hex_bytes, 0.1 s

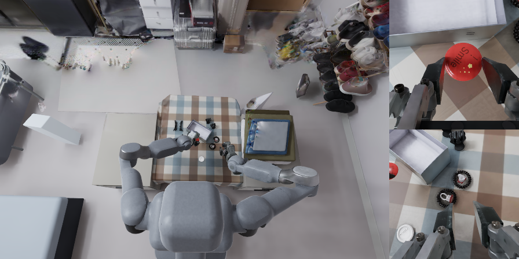R 218 1345 359, -13 82 55, 97 0 23, 25. L 33 1441 440, 29 89 34, 77 -1 -63, 42. Camera 1528, 1 94 34, 100 -1 0

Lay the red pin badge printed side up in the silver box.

800800800800800800BA684A7D58078078057E8A4F
